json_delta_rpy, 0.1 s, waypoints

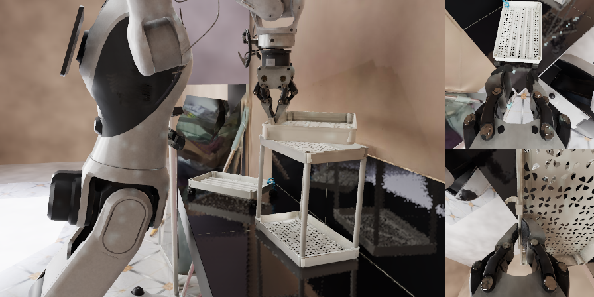R 214 -403 353, 3 4 -100, 80 -61 0, 4. L 179 356 170, 56 -66 -50, -76 -65 1, 22. Camera -169 -1154 448, 33 93 -19, 94 -33 0

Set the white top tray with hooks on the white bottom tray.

{"right": {"position": {"x": 25.6, "y": 105.3, "z": 2.7}, "rotation": {"roll": -0.1, "pitch": -0.3, "yaw": 21.7}, "grip": 0.00}, "left": {"position": {"x": 0.5, "y": -0.4, "z": 0.3}, "rotation": {"roll": 0.0, "pitch": -0.1, "yaw": -0.1}, "grip": 0.19}}
